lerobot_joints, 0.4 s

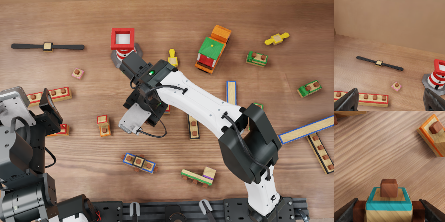R joints 45 120 97 -59 -16 -101, 279 89 87, -10 30 -95, 56 80 19, 57. L joints 17 34 41 -24 6 -3, 261 312 299, 94 19 -29, 23 -97 8, 63. Camera 27 25 885, 31 -2 -95, -3 -100 1
{"right_j1.pos": 45.1, "right_j2.pos": 120.1, "right_j3.pos": 97.3, "right_j4.pos": -59.2, "right_j5.pos": -16.4, "right_j6.pos": -101.2, "right_grip.pos": 61, "left_j1.pos": 16.9, "left_j2.pos": 33.8, "left_j3.pos": 40.6, "left_j4.pos": -23.6, "left_j5.pos": 5.6, "left_j6.pos": -3.2, "left_grip.pos": 66}

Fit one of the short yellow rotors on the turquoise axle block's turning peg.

{"right_j1.pos": 35.4, "right_j2.pos": 97.2, "right_j3.pos": 82.6, "right_j4.pos": -41.2, "right_j5.pos": -24.5, "right_j6.pos": -79.3, "right_grip.pos": 18, "left_j1.pos": 3.3, "left_j2.pos": 44.4, "left_j3.pos": 41.7, "left_j4.pos": -16.5, "left_j5.pos": 27.4, "left_j6.pos": -18.4, "left_grip.pos": 66}
